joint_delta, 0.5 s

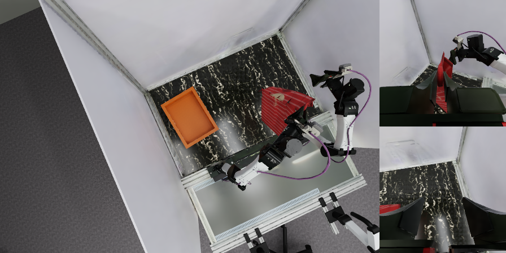R joints -22 61 74 -32 -14 -2, 320 -397 360, 94 -13 -31, -15 -99 -3, 84. L joints -64 93 134 -32 -2 6, 198 -72 587, 47 -87 14, -86 -49 -12, 12. Camera 289 420 1354, 7 -2 -100, -42 -91 -1

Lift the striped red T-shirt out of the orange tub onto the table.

R500500500499500500500 L400571595448539471488
